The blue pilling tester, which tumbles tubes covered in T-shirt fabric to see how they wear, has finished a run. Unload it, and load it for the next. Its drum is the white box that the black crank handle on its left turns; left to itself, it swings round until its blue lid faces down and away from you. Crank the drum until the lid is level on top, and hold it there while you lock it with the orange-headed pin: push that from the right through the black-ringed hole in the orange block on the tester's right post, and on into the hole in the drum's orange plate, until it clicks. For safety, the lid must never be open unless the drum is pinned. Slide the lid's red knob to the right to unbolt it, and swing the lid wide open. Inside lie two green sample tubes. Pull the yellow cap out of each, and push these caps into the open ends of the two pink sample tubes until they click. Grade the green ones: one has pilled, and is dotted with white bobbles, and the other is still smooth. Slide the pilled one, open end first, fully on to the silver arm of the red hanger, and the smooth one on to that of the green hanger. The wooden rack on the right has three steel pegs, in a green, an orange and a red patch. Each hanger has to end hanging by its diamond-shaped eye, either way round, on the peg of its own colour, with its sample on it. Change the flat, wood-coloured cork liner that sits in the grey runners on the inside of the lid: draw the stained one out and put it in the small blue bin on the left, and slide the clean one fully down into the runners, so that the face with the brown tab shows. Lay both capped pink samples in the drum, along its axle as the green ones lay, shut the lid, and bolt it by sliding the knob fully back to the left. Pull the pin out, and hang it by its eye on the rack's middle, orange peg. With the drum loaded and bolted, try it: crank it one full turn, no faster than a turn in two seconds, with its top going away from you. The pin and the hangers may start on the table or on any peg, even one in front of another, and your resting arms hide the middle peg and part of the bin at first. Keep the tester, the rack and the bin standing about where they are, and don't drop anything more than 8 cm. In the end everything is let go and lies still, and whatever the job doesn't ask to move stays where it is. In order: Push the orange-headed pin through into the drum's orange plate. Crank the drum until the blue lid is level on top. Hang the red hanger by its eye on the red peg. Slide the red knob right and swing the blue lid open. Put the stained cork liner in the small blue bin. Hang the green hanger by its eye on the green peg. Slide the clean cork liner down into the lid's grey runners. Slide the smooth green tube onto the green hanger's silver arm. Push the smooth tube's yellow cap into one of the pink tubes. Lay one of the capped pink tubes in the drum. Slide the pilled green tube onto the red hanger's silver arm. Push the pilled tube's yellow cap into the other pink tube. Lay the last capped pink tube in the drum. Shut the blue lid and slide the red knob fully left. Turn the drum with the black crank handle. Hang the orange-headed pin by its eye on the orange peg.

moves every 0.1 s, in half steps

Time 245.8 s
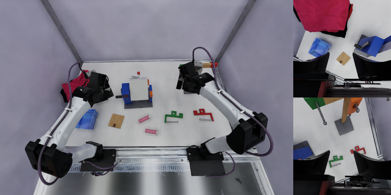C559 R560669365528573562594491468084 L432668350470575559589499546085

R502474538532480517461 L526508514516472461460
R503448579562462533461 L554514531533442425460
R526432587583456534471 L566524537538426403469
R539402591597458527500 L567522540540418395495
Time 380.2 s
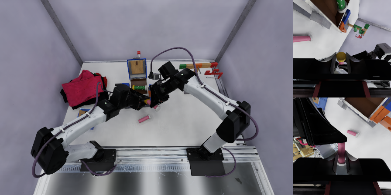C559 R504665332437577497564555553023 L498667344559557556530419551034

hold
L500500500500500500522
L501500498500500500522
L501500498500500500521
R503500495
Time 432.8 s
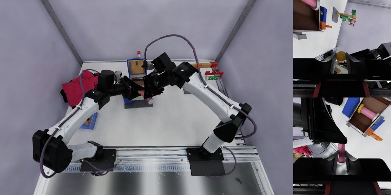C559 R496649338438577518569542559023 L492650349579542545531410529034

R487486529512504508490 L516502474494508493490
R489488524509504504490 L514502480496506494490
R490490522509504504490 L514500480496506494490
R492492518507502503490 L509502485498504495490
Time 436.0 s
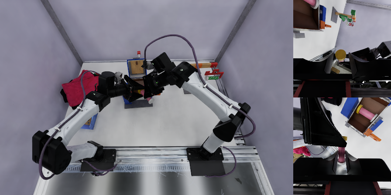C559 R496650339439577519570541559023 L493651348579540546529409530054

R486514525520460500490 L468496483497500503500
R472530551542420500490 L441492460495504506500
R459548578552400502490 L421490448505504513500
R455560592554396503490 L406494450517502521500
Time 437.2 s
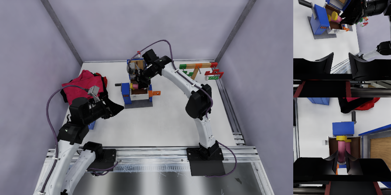C559 R484674370429570499496498600023 L462657328557540572571432483054

R502504486497492507490 L469538510498492523500
R503498484495494506490 L475538511492492516500
R504500482491496505490 L478532510491492514500
R507496481491496505490 L481528509492492512500
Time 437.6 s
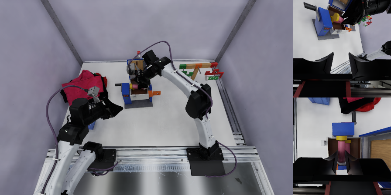C559 R483675370428569498494497600023 L460660328554543573575436483054

R506494483492496503490 L483524508491492509500
R509494486495498502490 L489516504493494506500
R507488490 L495508502
R506490492
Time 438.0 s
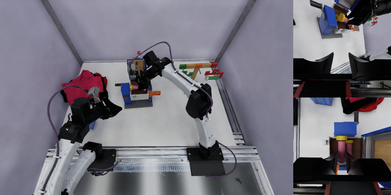C559 R483675369427568495493499600023 L458662329550548573578438487054

R503488493
R503490495 L503496499
R502496496 L503496499
L503496499
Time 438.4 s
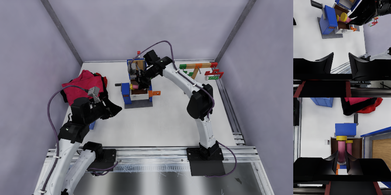C559 R484673368427568496493498600023 L458663329549548573578439488054

R501506498 L503496499
R500506500 L503496499
R500506500 L503496499
R499506502 L503496499
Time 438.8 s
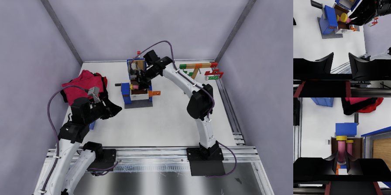C559 R484673368427568495493499600023 L458663329549548573578438488054

R499504502 L503496499
R499504502 L503496499
R499504502 L503496499
R499504502 L503496499
R499504502
R499504502
R499504502
R498514510507502499490
R497524516516504499490
R499534513517504497490
R499524511517504497490
R497498512517504501490
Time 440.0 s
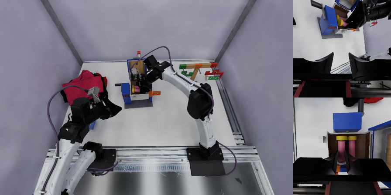C559 R486683368430572496494500600023 L458662329549548573578438488054

R490480511518502504490
R490480507514500504490
R490486507510500502490
R492496503506500501490
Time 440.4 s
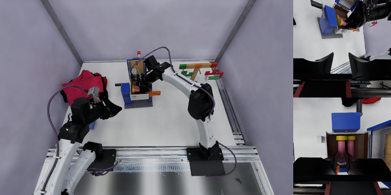C559 R486683369430572499495497600023 L458662329549548573578438488054

R492500503506500501490
R492500503506500501490
R492500503
R492498503506500501490
R492496503506500501490
R492496503506500501490
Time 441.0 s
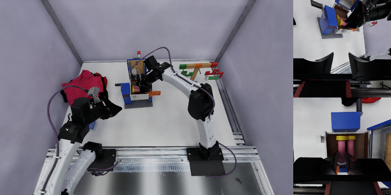C559 R486683369430572499495497600023 L458662329549548573578438488054

R492496503
R493496501
R496496500
R497494501
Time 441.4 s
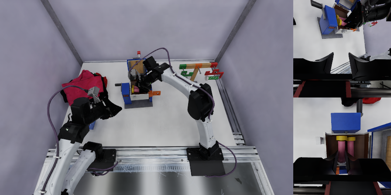C559 R485684369431572500495495600023 L458662329549548573578438488054

R499492502
R499490502
R500490500
R500490500
R500492500
R500494500
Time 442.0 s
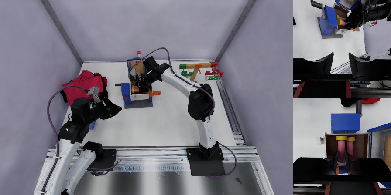C559 R485683369430572501495494600023 L458662329549548573578438488054

hold
hold
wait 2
R500500500499500502514
R500500500499500502509
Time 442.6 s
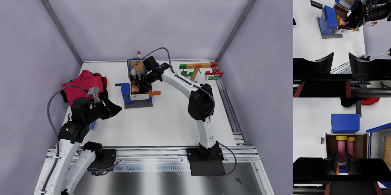C559 R485683369430572501495494600028 L458662329549547573578438488054

R500500500499500502509
hold
R501476498 L459472545513478524494
R503452497 L420442593524454548494
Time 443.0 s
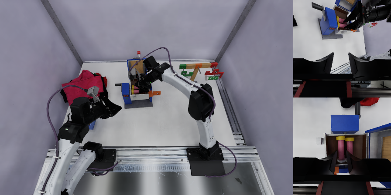C559 R485682369430571501495493600032 L457660331545547576580441489051

R522432490489526495518 L412414623530448560495
R539420487483552490518 L421410629526450563500
R559424477477584492514 L447414623521458556500
R567420474478604496500 L467408619519464549500
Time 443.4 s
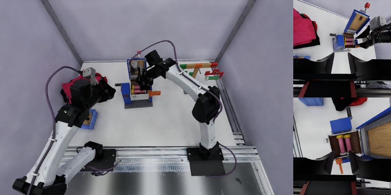C559 R489669367432572513517498598049 L451645349519546587593462499049

R570430468478616510500 L488414611518472541500
R563436474482622520500 L500424606516476536500
R558456485484626534500 L505442588514480531500
R552466493485626546500 L510454578512482526500
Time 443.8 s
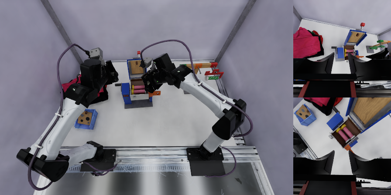C559 R500658358441569541564510576050 L454633366507541591597476503049

R545478503488622559500 L516466569509484524500
R540480510490620568500 L520472567510486522500
R535486519496616580500 L527478565510486522500
R532488521499612588500 L530486564508486521500
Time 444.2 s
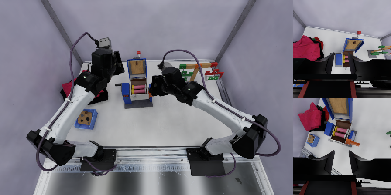C559 R507657353451557566587536533050 L461629376502538592598483505049

R528494524502606596500 L535490562509488519500
R528494526505600604500 L539494562509488519500
R526498530508594612500 L542500557509488518500
R529502529513590616500 L545502556509488518500
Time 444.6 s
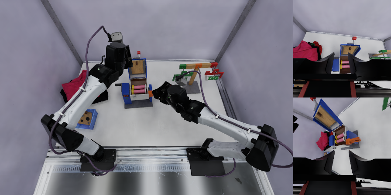C559 R511661352463539584570571497050 L470628385498536593599489506049

R528516526513582616500 L548508553508490517500
R526528521512574611500 L547512550508490517500
R523534522513564601500 L552520546507492514500
R520542523511556591500 L554526540507492514500
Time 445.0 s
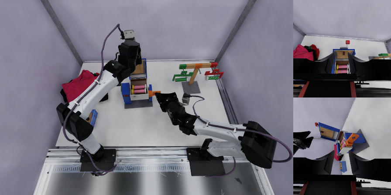C559 R513669352476524594528594483050 L480631393496533594600494506049

R515558525508546570500 L546528543505494513500
R514568522505538551500 L535528547505492513500
R512558545505530533500 L511526558504492511500
R513548563503524517500 L494526566503490508500
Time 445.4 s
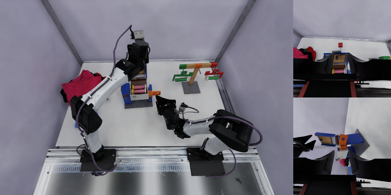C559 R513681355485520597505598480050 L488636400496532595600497506049

R512522556504518511500 L486518549503492508500
R511504543504514506500 L482510529502492505500
R498492523504506506500 L480504515502494505500
R497498516 L483498508502494505500
